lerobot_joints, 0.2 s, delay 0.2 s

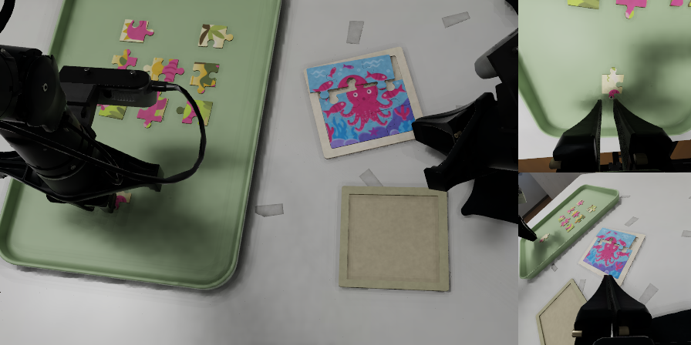R joints 20 121 -37 -50 -45 37, 311 -55 34, 34 74 -58, 69 -62 -38, 0. L joints -7 103 -39 0 34 -3, 234 274 29, -6 1 -100, -8 -100 0, 15. Camera 1 0 709, 36 15 -92, 6 -99 -14
{"right_j1.pos": 20.2, "right_j2.pos": 121.4, "right_j3.pos": -37.1, "right_j4.pos": -49.9, "right_j5.pos": -45.0, "right_j6.pos": 37.1, "right_grip.pos": 0, "left_j1.pos": -7.1, "left_j2.pos": 102.8, "left_j3.pos": -39.3, "left_j4.pos": -0.1, "left_j5.pos": 34.0, "left_j6.pos": -3.3, "left_grip.pos": 15}

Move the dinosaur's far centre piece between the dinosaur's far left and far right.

{"right_j1.pos": 20.2, "right_j2.pos": 121.4, "right_j3.pos": -37.1, "right_j4.pos": -49.9, "right_j5.pos": -45.0, "right_j6.pos": 37.1, "right_grip.pos": 0, "left_j1.pos": -7.9, "left_j2.pos": 101.3, "left_j3.pos": -36.1, "left_j4.pos": 0.4, "left_j5.pos": 29.7, "left_j6.pos": -3.2, "left_grip.pos": 15}
